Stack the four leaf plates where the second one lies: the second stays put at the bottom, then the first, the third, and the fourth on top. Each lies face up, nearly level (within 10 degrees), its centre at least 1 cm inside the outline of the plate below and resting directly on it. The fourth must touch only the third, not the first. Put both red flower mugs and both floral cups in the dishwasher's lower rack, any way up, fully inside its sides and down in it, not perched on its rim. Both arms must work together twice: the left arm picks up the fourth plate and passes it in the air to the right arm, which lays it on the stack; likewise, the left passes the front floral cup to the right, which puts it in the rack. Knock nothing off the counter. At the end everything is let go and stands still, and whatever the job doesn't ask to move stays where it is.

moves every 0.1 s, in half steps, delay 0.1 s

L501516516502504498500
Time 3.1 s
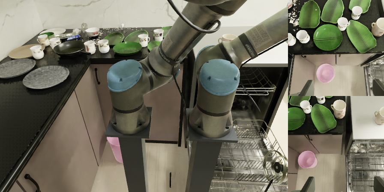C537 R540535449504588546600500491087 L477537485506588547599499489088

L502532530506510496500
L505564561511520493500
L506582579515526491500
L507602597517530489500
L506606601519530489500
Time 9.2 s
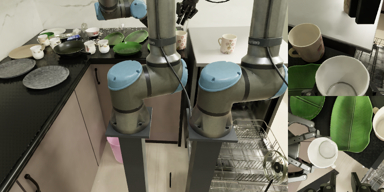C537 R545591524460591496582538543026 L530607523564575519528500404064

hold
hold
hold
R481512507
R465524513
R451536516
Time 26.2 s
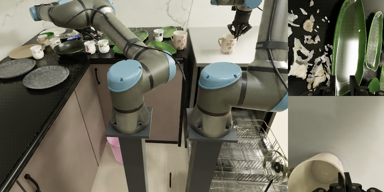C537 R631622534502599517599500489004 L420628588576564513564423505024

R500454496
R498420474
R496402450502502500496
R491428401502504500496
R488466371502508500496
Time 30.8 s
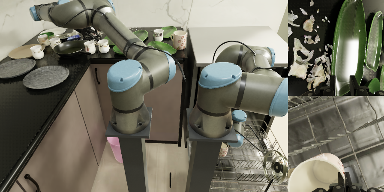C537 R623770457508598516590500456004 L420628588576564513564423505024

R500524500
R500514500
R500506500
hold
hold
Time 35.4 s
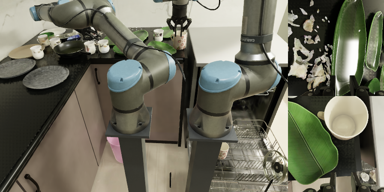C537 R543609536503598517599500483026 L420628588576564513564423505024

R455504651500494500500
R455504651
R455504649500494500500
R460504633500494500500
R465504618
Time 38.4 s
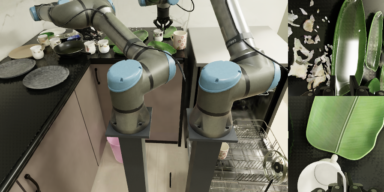C537 R529626588502598517599500489007 L420628588576564513564423505024

hold
hold
R500476498
R500452498
R498402498
R498368500
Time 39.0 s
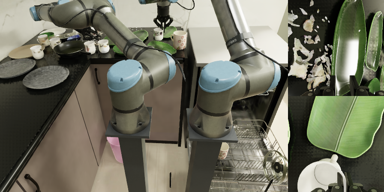C537 R529619587502599516599500489007 L420628588576564513564423505024

R506354476
R514362453
R531414404
R543460375
R551494351500502500493
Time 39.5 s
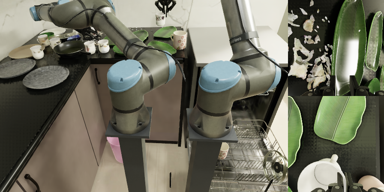C537 R534596572502599516599500489007 L420628588576564513564423505024

R553492354
R553492354
R553494356
R551494355502502500493
R551496355
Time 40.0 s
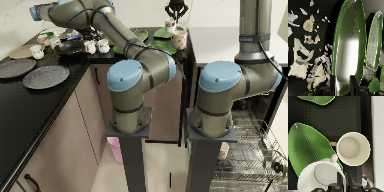C537 R547595535502599516599500488007 L420628588576564513564423505024

R553494354
R553494354
R553494354502502500493
R553496354
R555504358
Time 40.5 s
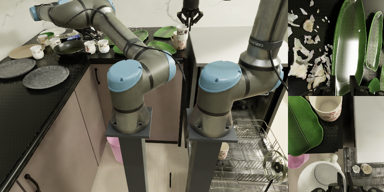C537 R558595505503599517599499487007 L420628588576564513564423505024

R559512358500502500493
R566536371
R573556379
R577588407502502502493
R580604428
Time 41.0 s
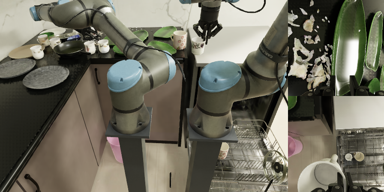C537 R573605475503599517599500486007 L420628588576564513564423505024

R580624456
R578630470500502500493
R576634482
R576634482
R574636481
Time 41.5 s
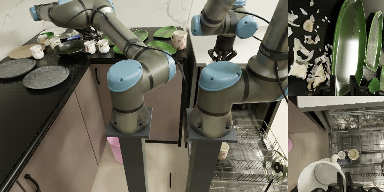C537 R591634468503598517599500484007 L420628588576564513564423505024

R576636480
R576636480500502500493
R576636482
R574638481
R575636484500502500493
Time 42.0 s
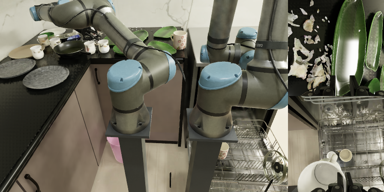C537 R608666464503598517599500483007 L420628588576564513564423505024

R576636482
R578636482
R576636482
R575636484
R575636484500502500493
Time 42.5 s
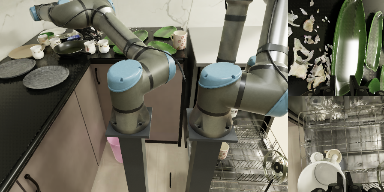C537 R626697459503598517598500482007 L420628588576564513564423505024

R575636484
R571640483
R563642485
R549646488
R539650491500502500493
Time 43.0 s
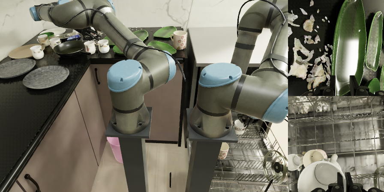C537 R641729456503599517598500481007 L420628588576564513564423505024

R522636496
R512620497
R504582498
R502560500
R500526502
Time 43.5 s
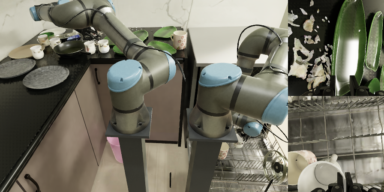C537 R644754455503599517598500481007 L420628588576564513564423505024

R500512502
hold
hold
R500518502
R502538504
R500572504
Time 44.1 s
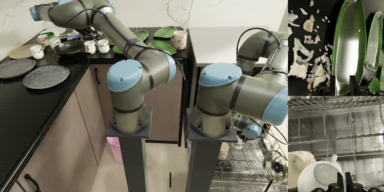C537 R644758455504598517598500481007 L420628588576564513564423505024

R500592502
R498592500
R498578498
R498554498
R498540498
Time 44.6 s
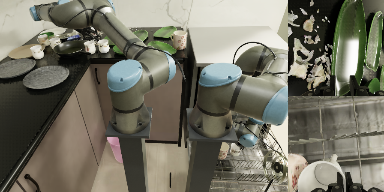C537 R644776455504598517598500481007 L420628588576564513564423505024

R500526500
R500524500
R500516500
R498508498
hold
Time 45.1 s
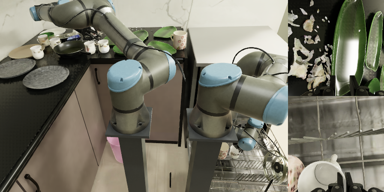C537 R644780456504598517598500481007 L420628588576564513564423505024

hold
R500500498500500500519
R500500498500500500519
R500500500500500500519
R500500500500500500509
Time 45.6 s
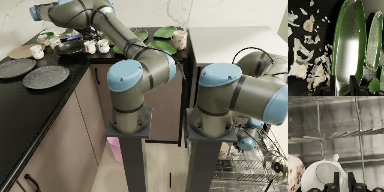C537 R644780455504598517598500481026 L420628588576564513564423505024

hold
hold
R498478496
R499454492
R490408493
R484380499
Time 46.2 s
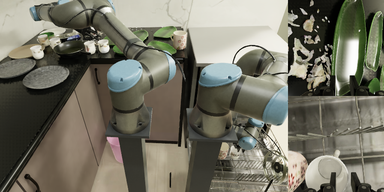C537 R643773454503599517598500481026 L420628588576564513564423505024

R465356507
R457354517
R448352522
R448354522
R448352520502498500500
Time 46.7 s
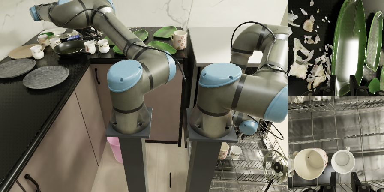C537 R633741456503599517598500481026 L420628588576564513564423505024

R448352522
R448352520
R446352522500498498500
R448352520
R446354520
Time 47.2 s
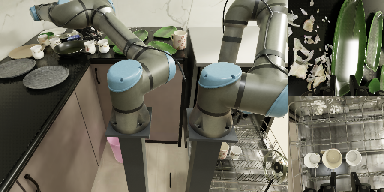C537 R620707460503599517598500482026 L420628588576564513564423505024

R447354518500498500500
R446354520
R446352520
R446352520
R447352518502498500500
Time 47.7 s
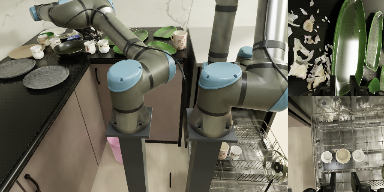C537 R608674463503599516599500483026 L420628588576564513564423505024

R446352520
R447354518
R445354518
R447352518500498500500
R446352520
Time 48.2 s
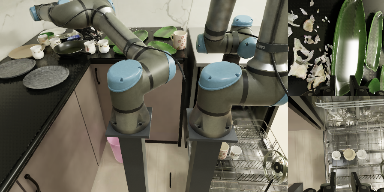C537 R595641467502599516599500484026 L420628588576564513564423505024

R444354528
R441358536502498498500
R441370564
R442384582
R443414612502498500500
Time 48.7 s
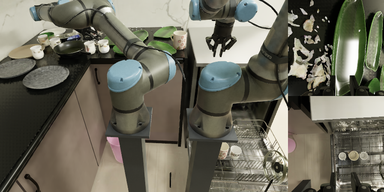C537 R582610478503599517599500486026 L420628588576564513564423505024

R444438626
R453472643
R457488647500498500500
R463502650
R463502652
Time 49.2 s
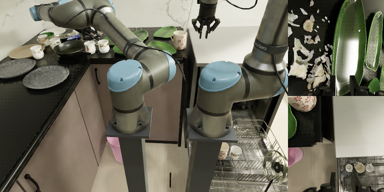C537 R571603509502598517599500488026 L420628588576564513564423505024

R463504650
R463504650500498500500
R468504630
R471502614
R480502579
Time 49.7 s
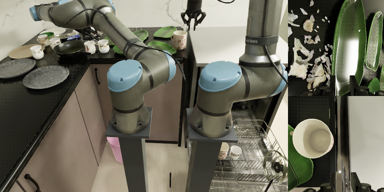C537 R564604541502598517599500488026 L420628588576564513564423505024

R486502557
R494500526
R497498512
hold
hold
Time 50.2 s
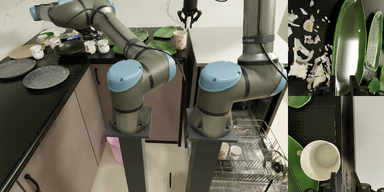C537 R562604548502598517599500488026 L420628588576564513564423505024

R497514514
R496530524
R496544530
R498546524
R501546518
R501544514
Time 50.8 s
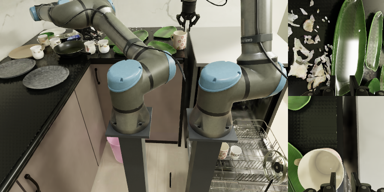C537 R561613553502598517599500488026 L420628588576564513564423505024

R503540508
R502538504
R502524500
R502512500
R502502500498498500474
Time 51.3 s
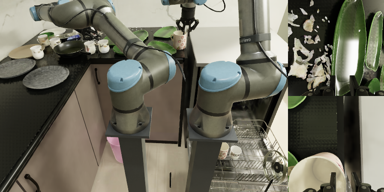C537 R561619554502598518599500488026 L420628588576564513564423505024

R502502500498498500474
R500502500500500500475
R500502498500500500490
hold
hold
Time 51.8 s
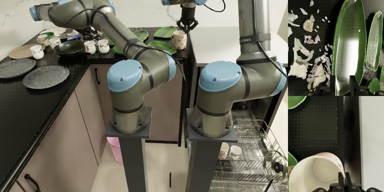C537 R561619555502598517599500489004 L420628588576564513564423505024

hold
hold
R500478496
R500454494
R513428461500496500496
R526418426502490500496
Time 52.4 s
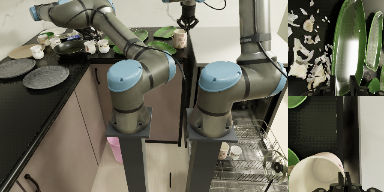C537 R562613553502599517599500490004 L420628588576564513564423505024

R545446379502484500496
R552474364500482500496
R557498352500482500496
R555494354500480500496
R557496352502480500496
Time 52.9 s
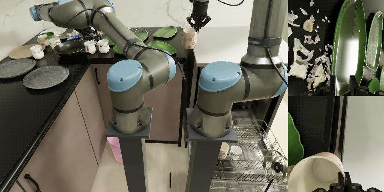C537 R573607522500599517600500503004 L420628588576564513564423505024

R557496352500480500496
R557498352500480500496
R557500352500480500496
R567518359502478502496
R572534365500478502496
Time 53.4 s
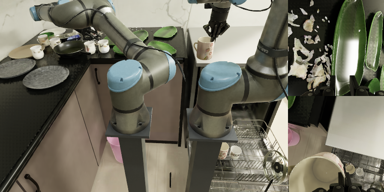C537 R587607488497599517598500519004 L420628588576564513564423505024

R582566390500476500496
R585586408500476500496
R589614442500478500496
R585626460500478500496
R584634482500480500496
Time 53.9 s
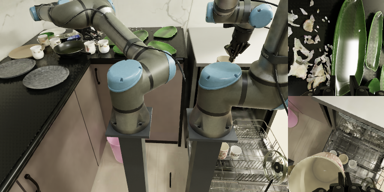C537 R606628470494599516593500536004 L420628588576564513564423505024

R583636484500480500496
R583636488500480500496
R583636490500480500496
R583636490500480500496
R583636490500480500496
